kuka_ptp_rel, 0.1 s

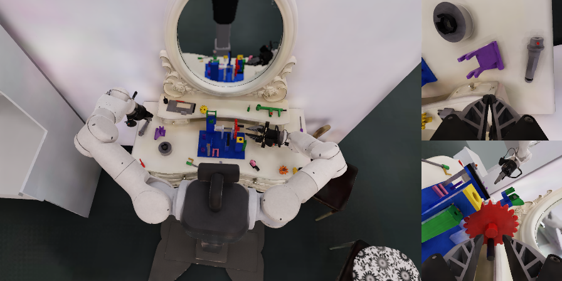R joints -1 -40 -54 -70 -15 -59 -49, 458 -158 121, 24 96 -13, 49 0 87, 29. L joints -42 -45 83 -74 67 -35 37, 491 363 144, 23 -31 -92, 32 92 -23, 0. Camera -199 12 1242, 47 2 -88, 6 -100 1

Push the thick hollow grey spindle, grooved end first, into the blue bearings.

R: GRIP(27.8)
L: PTP_REL {A1 -2.44, A2 -0.11, A3 2.52, A4 -0.02, A5 1.06, A6 0.10, A7 0.14}
